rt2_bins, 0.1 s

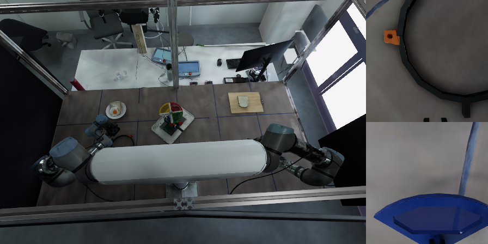R 245 -570 79, 0 50 -87, -100 -1 0, 8. L 473 586 71, 2 0 -100, -79 61 -2, 16. Camera -192 -6 1651, 42 -3 -91, -7 -100 0

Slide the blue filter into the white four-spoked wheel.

0 128 128 128 128 128 128 255 127 129 128 129 128 127 209
